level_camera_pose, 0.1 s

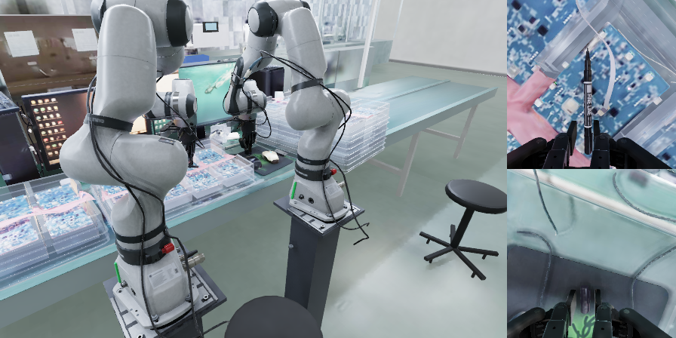R -22 630 1345, 1 100 0, 51 -1 86, 26. L -269 578 1104, -2 100 -1, 11 1 99, 24. Camera 647, 0 48 88, 100 -1 0
R495658586501600500551499586026 L433645526498600499511501599024

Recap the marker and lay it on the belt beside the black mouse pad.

R494658587500600500551500586026 L433646527500600500511500599024
